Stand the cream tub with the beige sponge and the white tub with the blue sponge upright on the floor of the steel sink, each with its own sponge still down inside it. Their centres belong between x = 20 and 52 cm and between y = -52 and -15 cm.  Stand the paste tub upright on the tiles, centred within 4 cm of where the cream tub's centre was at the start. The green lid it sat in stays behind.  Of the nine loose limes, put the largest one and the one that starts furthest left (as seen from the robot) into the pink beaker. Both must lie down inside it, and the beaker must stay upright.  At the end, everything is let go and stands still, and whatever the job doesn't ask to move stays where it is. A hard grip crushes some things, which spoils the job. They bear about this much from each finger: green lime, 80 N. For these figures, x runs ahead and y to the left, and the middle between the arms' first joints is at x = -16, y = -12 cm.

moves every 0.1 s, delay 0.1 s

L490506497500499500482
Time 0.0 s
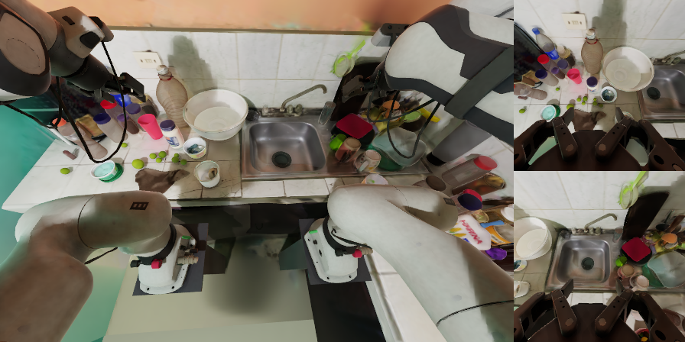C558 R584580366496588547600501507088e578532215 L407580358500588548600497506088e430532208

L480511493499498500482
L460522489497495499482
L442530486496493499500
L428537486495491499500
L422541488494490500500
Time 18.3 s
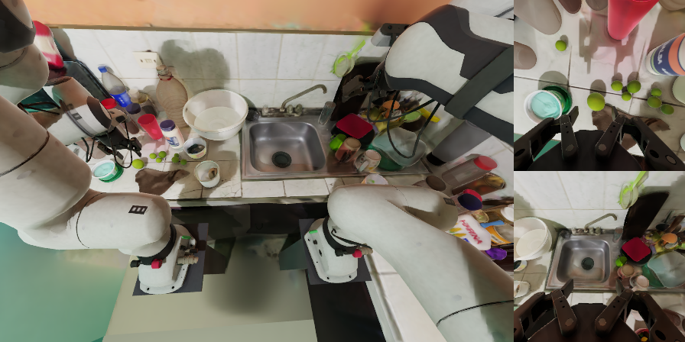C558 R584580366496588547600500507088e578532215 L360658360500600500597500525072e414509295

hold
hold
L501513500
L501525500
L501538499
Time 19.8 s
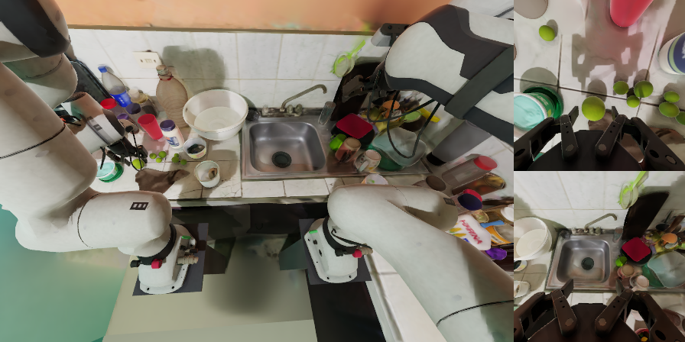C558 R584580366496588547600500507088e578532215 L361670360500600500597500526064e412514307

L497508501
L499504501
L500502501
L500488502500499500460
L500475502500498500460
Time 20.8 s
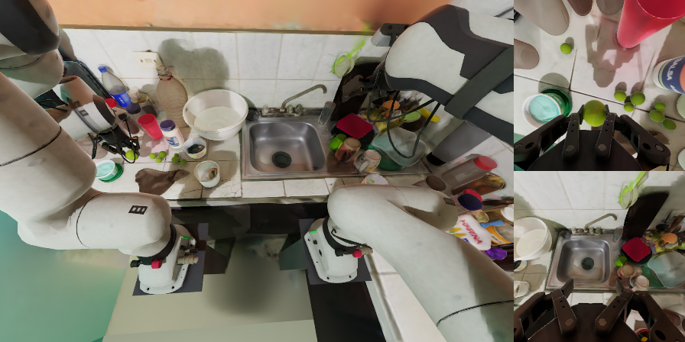C558 R584580366496588547600500507088e578532215 L358657366499600499593501537044e414511301

L514420542500472499490
L512438554499473500490
L510453563497475501490
L509471573496476502490
L507485580495476501490
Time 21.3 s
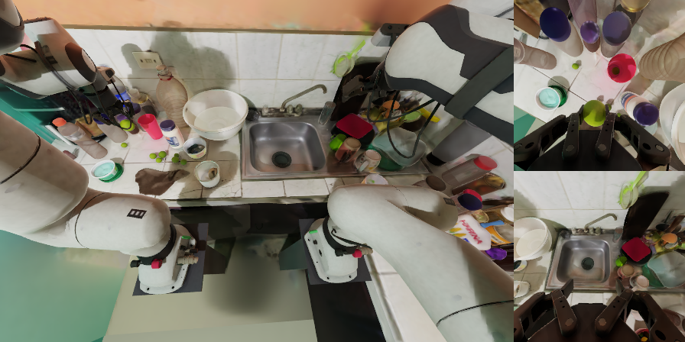C558 R584580366496588547600500507088e578532215 L363629386501600504577496564044e416508293

L501510576495480501490
L495529570495484501490
L491538549495489502490
L489537530495493502490
L490522514496495501490
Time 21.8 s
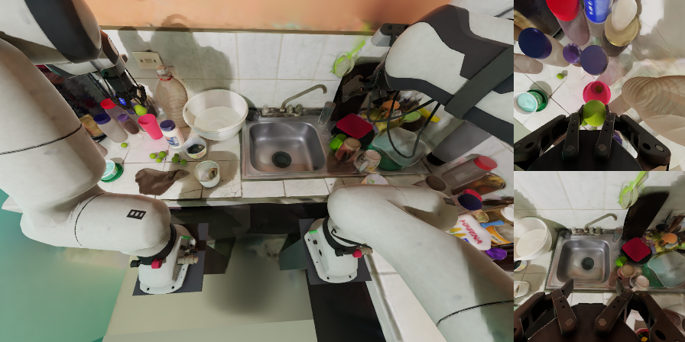C558 R584580366496588547600500507088e578532215 L366634412501600502564498577044e418518313

L492506506498495500490
L494494502499496500490
L497489499500496500490
L499490497499497500490
L500491496499497500490
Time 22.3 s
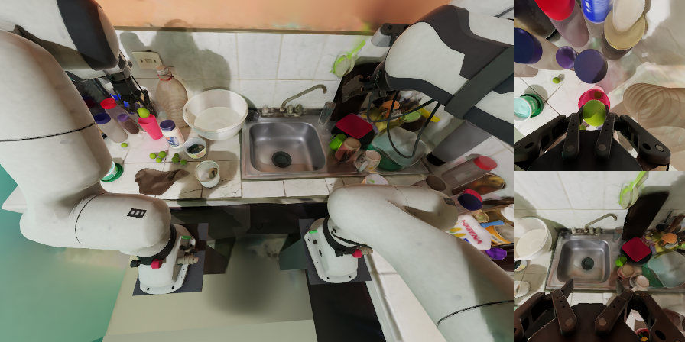C558 R584580366496588547600500507088e578532215 L363640415500600501562500578044e418523320

L501492495499497500490
L500493495
L500495495
L499497495
L499499496
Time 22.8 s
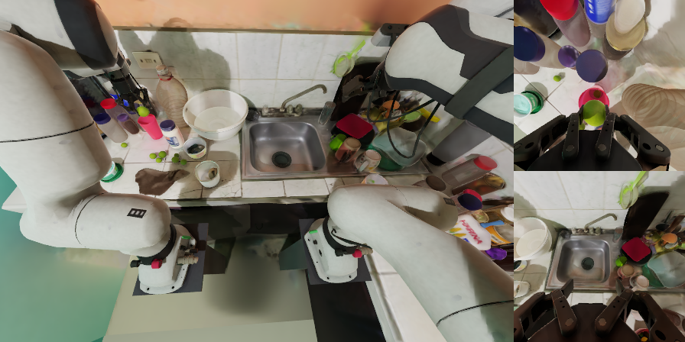C558 R584580366496588547600500507088e578532215 L364638415501600500560499580044e418522320

L499500496
L499501496
L499501496
L499501497
L500501498
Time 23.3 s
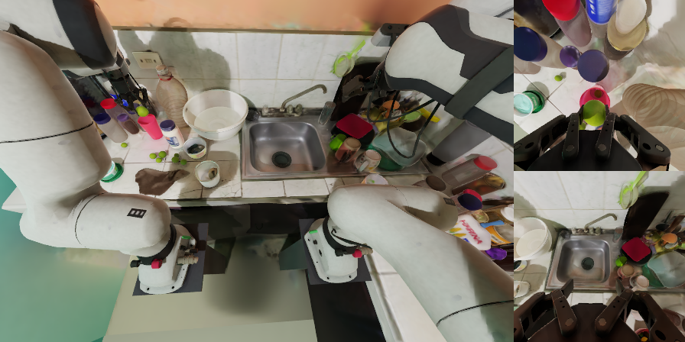C558 R584580366496588547600500507088e578532215 L363638415500600500560500580044e418522319

hold
hold
hold
hold
hold
hold
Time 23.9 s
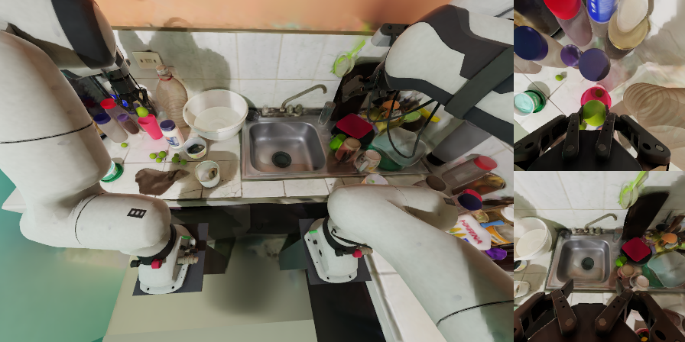C558 R584580366496588547600500507088e578532215 L363637414500600499560500580044e418522319

hold
hold
hold
hold
hold
hold
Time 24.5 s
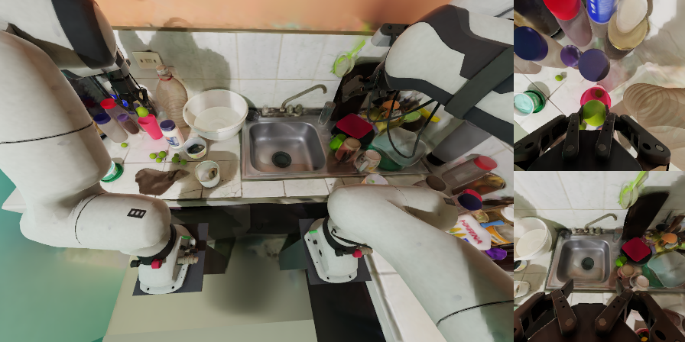C558 R584580366496588547600500507088e578532215 L363638414500600500560500580044e418522319

hold
L500512501
L499524501
L499529501
L499532503
L500525505
L500517507
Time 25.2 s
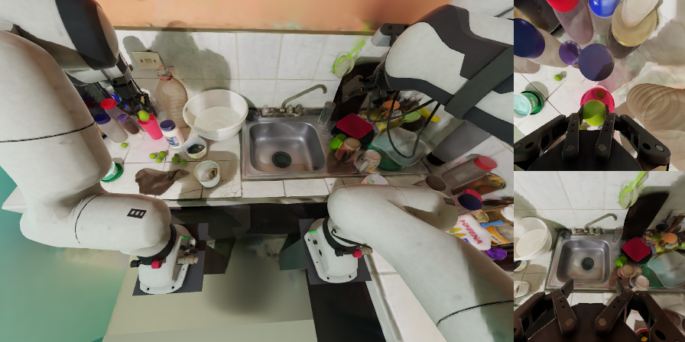C558 R584580366496588547600500507088e578532215 L363644413498600499560502580044e418522320

L500511508
L500507508
L500506508501500498514
L500506508501500497512
L500506508501500497512
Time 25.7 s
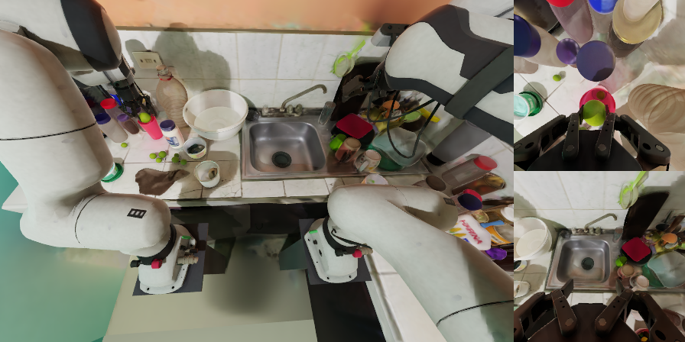C558 R584580366496588547600500507088e578532215 L363645413498600499560502580046e418523321

L499506507501500498508
L498505506
L499503505
L500501503
hold
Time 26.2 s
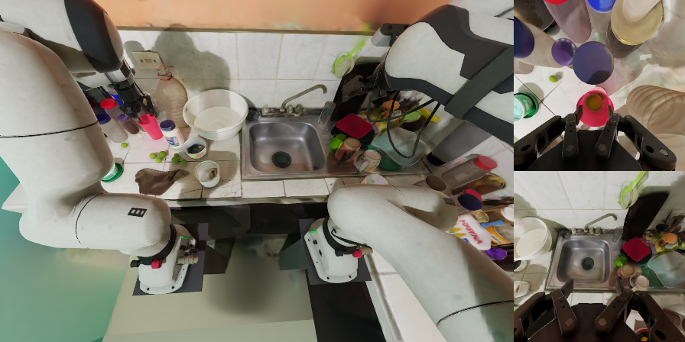C558 R584580366496588547600500507088e578532215 L363647415500600500560500580056e417525323

hold
L501498498
L501498498
L501499498
L501499498
L501499498
L501499498
L501499498
L501499498
L501499498
L501499498
L501499498
L501499498
L501499498
L501499498
L501498498
L501498498
L501498499
L500498499
L500499499
hold
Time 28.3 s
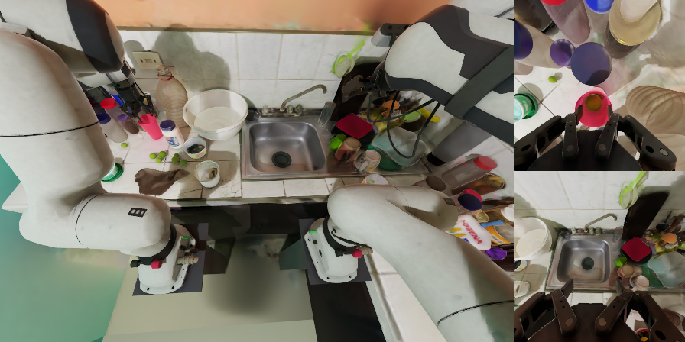C558 R584580366496588547600500507088e578532215 L363647415500600500560500580056e417525323

hold
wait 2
R488506500499500500460 L501490497500502500500
R476511500499501500460 L502480496500504500500
R453522500498502500460 L505467488500512500500
R434531501497502501473 L507458479499519501500
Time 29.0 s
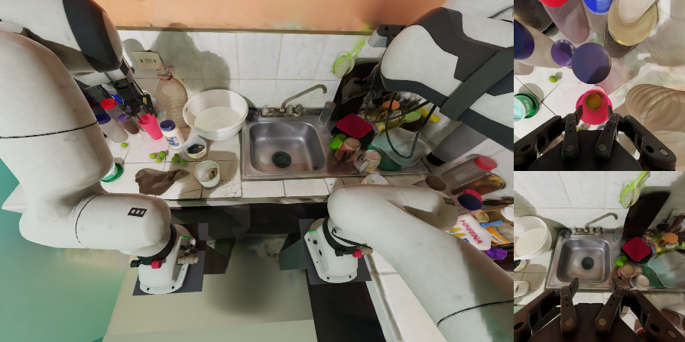C558 R582581366497589546600500507062e578532215 L364644415501600500562499579056e417523321

R420538501496503501490 L509453468499521502490
R415541500495503501500 L511452461499519502490
R414542500493504501500 L511460463499513502490
R414543500492505501500 L509470468499509502500
R414543499490505501500 L505483479499505503500
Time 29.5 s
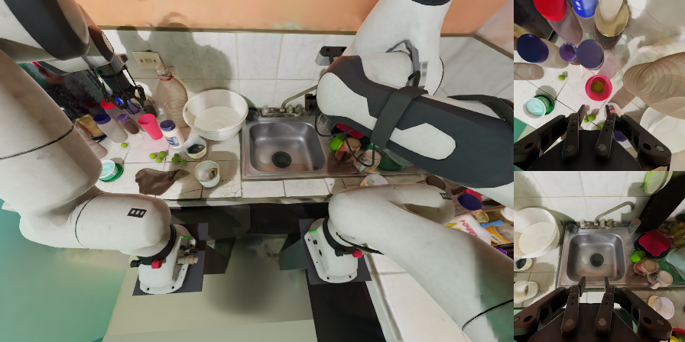C558 R553594365500591542600499503043e578528219 L367628405503600500576497564046e417514308

R412542499489505502500 L500494488499504504500
R410540499488506502500 L497500495499503504500
R408539498487507502500 L495502499499502505500
R407540496486507502500 L494501501499502505500
R408540496485508503500 L493500503499502505500
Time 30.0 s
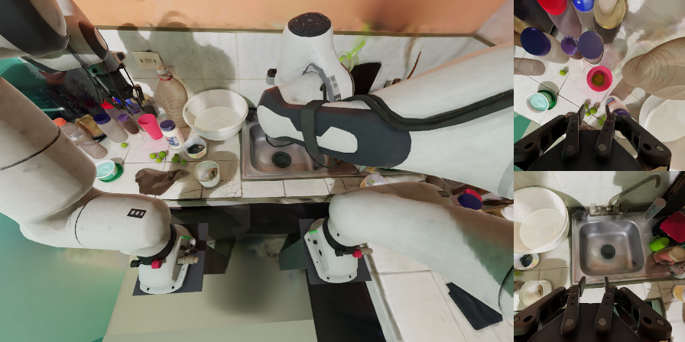C558 R522609361504594532600497496043e572515237 L370625400504600500578497562046e417511302

R410540496485508503500 L494499504500501504500
R412539496486508502500 L495500504500500503500
R413539496487507501500 L496500503
R412539495488507501500 L497500502
R411540493487506502500 L498501502
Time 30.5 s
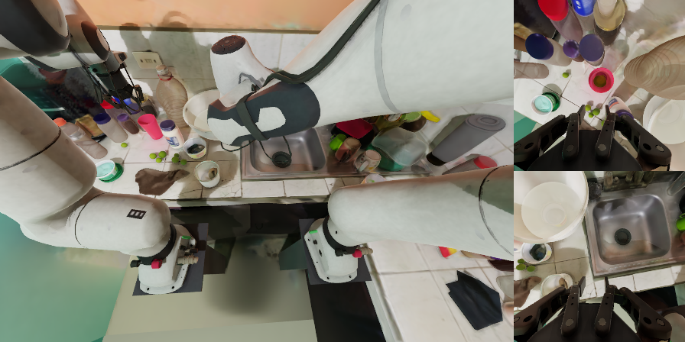C558 R490623356507598519599495488043e562507266 L368625401501600500580500560046e418511302

R409540491486506503500 L499501502
R408542490485507504500 L499501502
R408545488484507503500 L499501502
R414548487486506501500 L499501502
R420547486489505498500 L499501502
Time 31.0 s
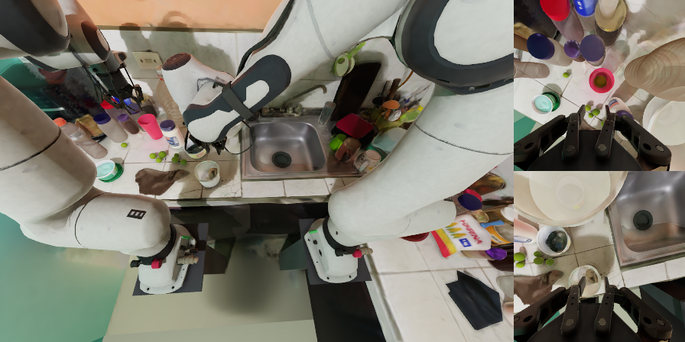C558 R458636352504600507598497483043e557514309 L368625401500600500579500561046e418511302

R436536490494504498500 L499501502
R450524494497503497500 L499501502
R471511500500502498500 L499501502
R486502505
R496498507502501498500
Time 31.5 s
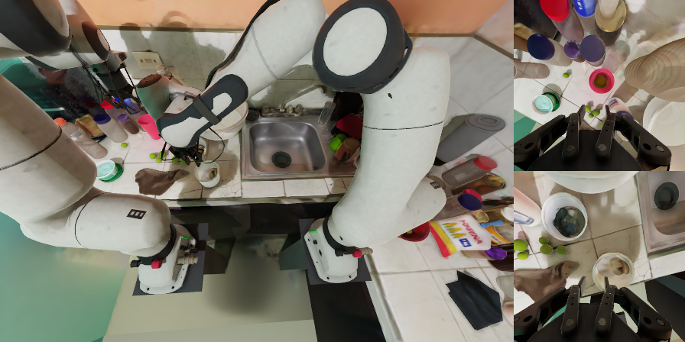C558 R437649346505600496598495480043e542531326 L368625401500600500579500561046e418511302

R501497506503501498500
R502498505503501498500
R502499503502500498500
R502499502
hold
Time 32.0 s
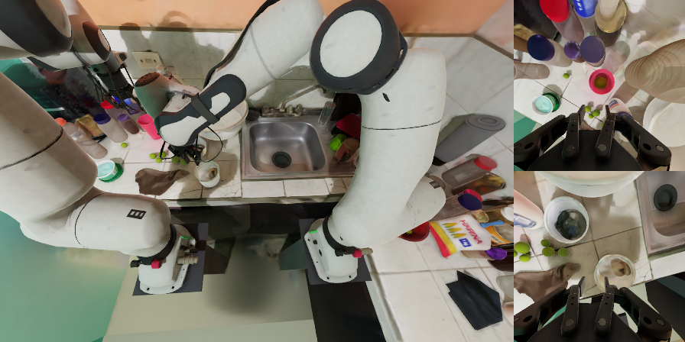C558 R437648348506600497598494479043e541532326 L368625401500600499579500561046e418512303

hold
hold
hold
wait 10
R500513499
R500525498
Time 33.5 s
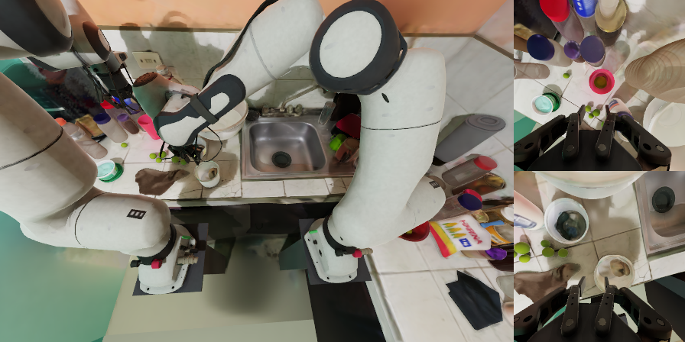C558 R437648348507600498598493479043e541532326 L368625401500600499579500561046e418512303

R500537497
R498544496
R497538495
R497528495
R497514497
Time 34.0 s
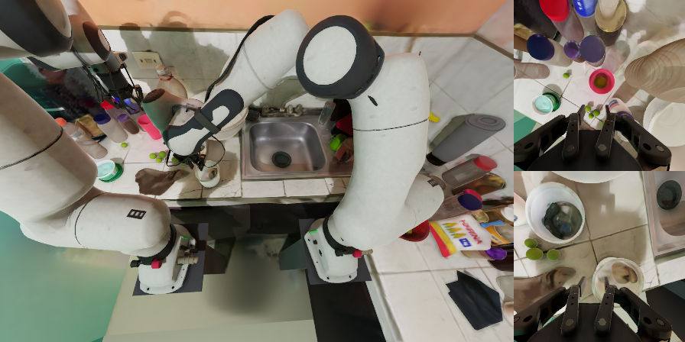C558 R438661347508600497597491479043e538537329 L368625401500600499579500561046e418512303

R497504499
R497499500
R497498501
R499498500
hold
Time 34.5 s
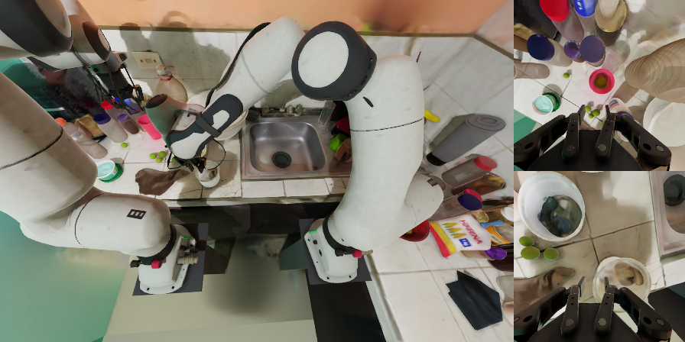C558 R437663347507600497598493479043e537538329 L368625401500600499579500561046e418512303

R502499500501500500460
R503500500501500500460
R503500500501500500460
R503499500501500500474
R504499499501500500491
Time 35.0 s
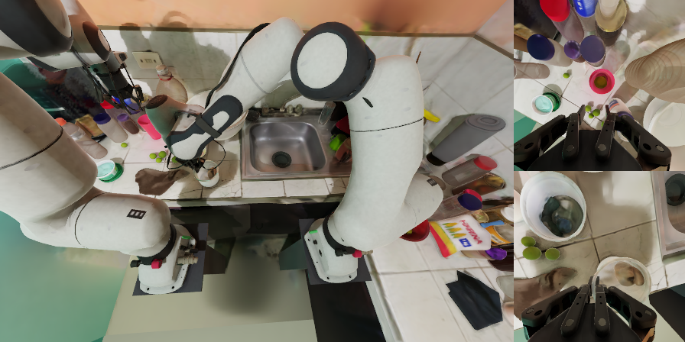C558 R436664347506600498598494479004e537538329 L368625401500600499579500561046e418512303

R504499499
R504490499
R504481499
R504467500
R504456499
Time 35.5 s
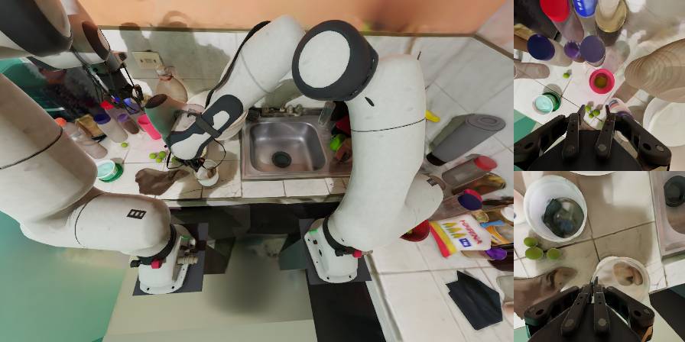C558 R436661348505600500598495479003e537536328 L368625401500600499579500561046e418512303

R505456496
R507461493497500498497
R508474493496500498497
R509486493495500498497
R508495493494499499497
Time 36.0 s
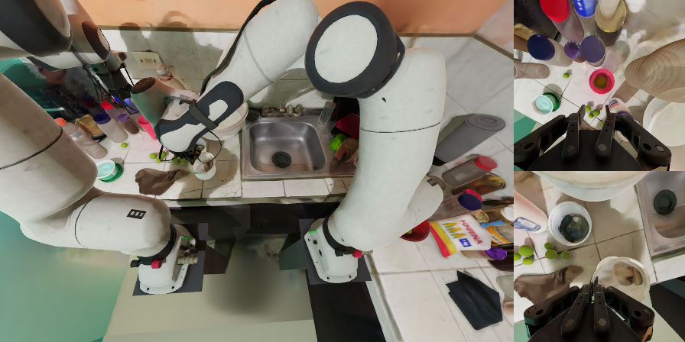C558 R435649349505600504597495478003e539531324 L368625401500600499579500561046e418512303

R507498493494499499497
R507498493494499499497
R505497493494499499497
R504496494495499500497
R502497496497499500497
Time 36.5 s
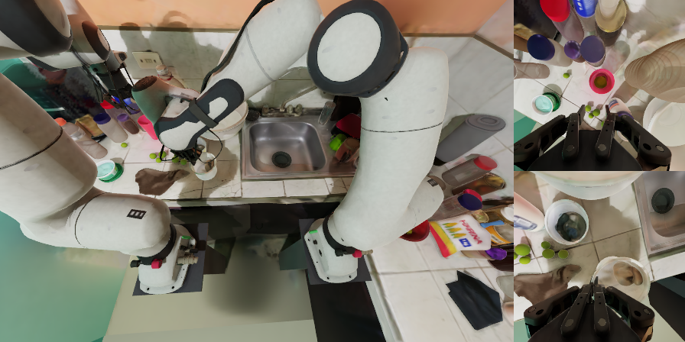C558 R437649348506600500597494478003e540530324 L368625401500600499579500561046e418512303

R501498498
hold
hold
hold
hold
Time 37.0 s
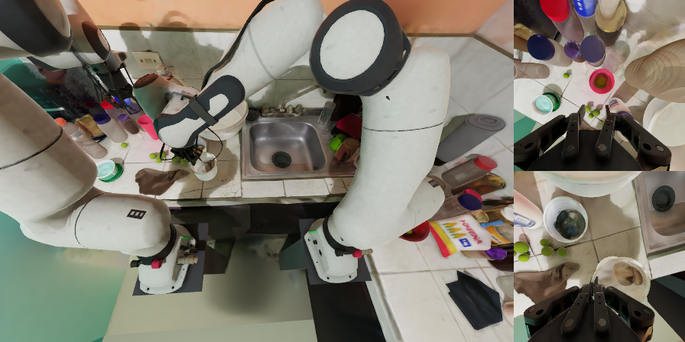C558 R437648347506600498598493479003e541530324 L368625401500600499579500561046e418512303

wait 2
R511499507
R523498514
R545496526
R563494535
R576494541
R583495541
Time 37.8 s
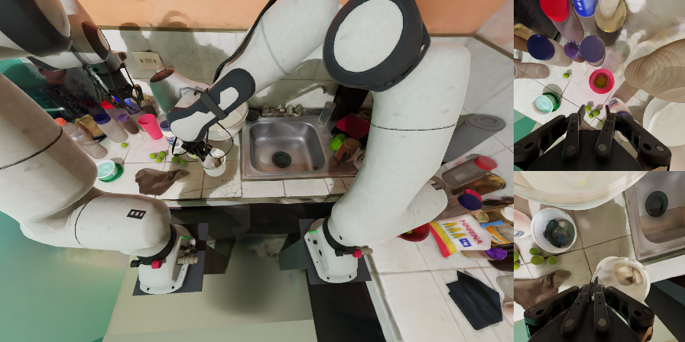C558 R449648354508600497597492479003e547526324 L368625401500600499579500561046e418512303

R586498539
R585500536
R583504534
R582507533
R581512532503500501497
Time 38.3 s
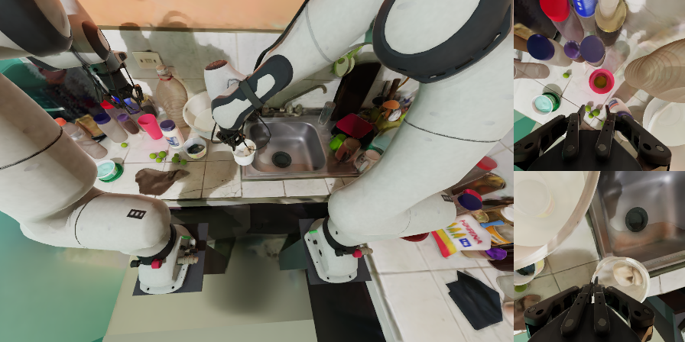C558 R483650370507600496597492479003e562517318 L368625401500600499579500561046e418512303

R580516531503500501497
R578522529503499501497
R576526527502499502497
R574532525502499502497
R573536524503499501497
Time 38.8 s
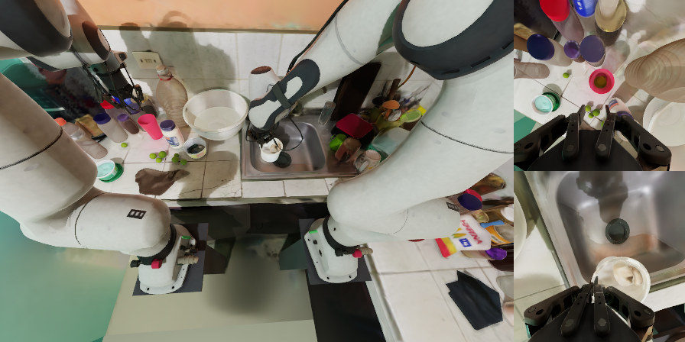C558 R515658381507600496597492478003e571514316 L368625401500600499579500561046e418512303

R570544522503498501497
R565552520503497501497
R559563517502497502497
R555571515501497502497
R550573513500497502497
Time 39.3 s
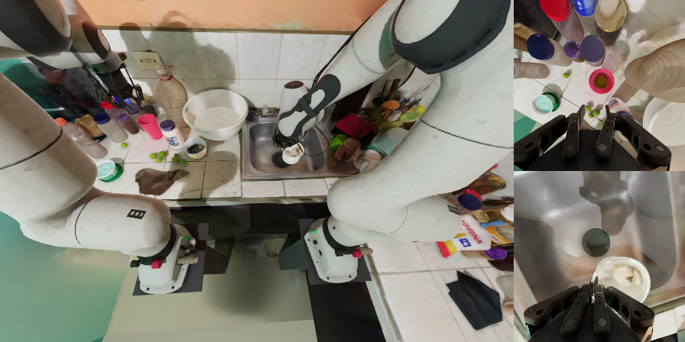C558 R546673388508600498597492476003e578518322 L368625401500600499579500561046e418512303

R546573512500497502497
R532565513501497502497
R520558514501496501497
R506548513501496501497
R497540512501495500497
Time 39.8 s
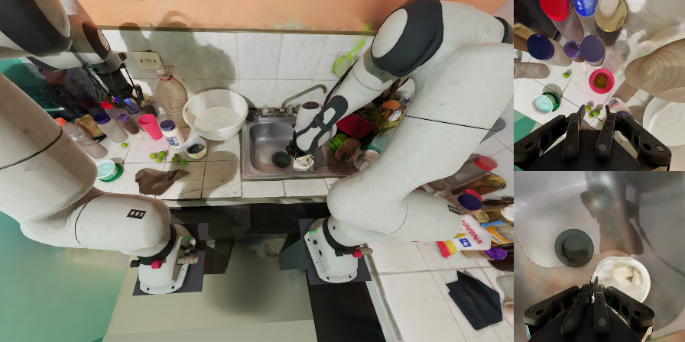C558 R565696389506600497597494475003e585531337 L368625401500600499579500561046e418512303

R492531511502495500497
R492525509502496499497
R493521507502497499497
R494518506502497499497
R495515506502498499497
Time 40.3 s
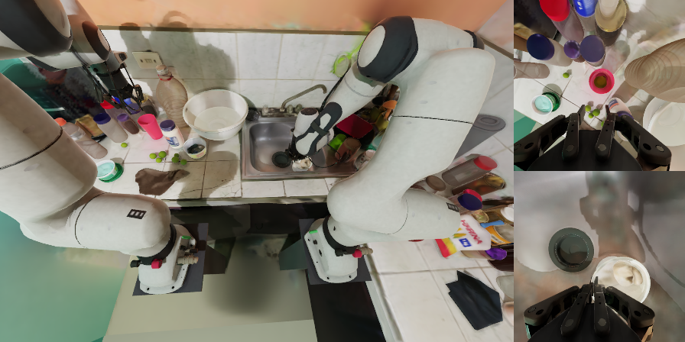C558 R564702390506600497597494477003e584536341 L368625401500600499579500561046e418512303

R495514506
R495513505
R494512505
R494512505501498500523
R494512505501498500523
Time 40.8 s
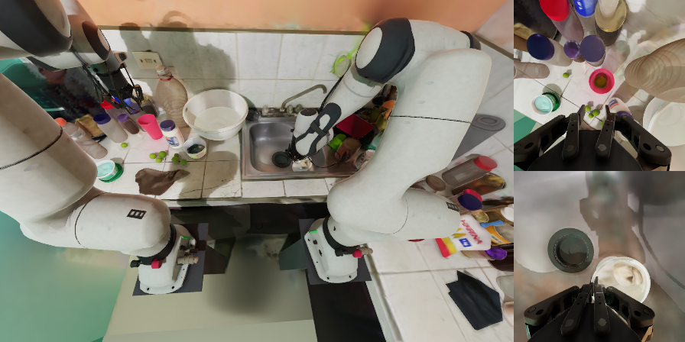C558 R564703390506600497597493478003e584537342 L368625401500600499579500561046e418512303

R495511504501499500523
R496509503501499500511
R498506501
hold
R501498500
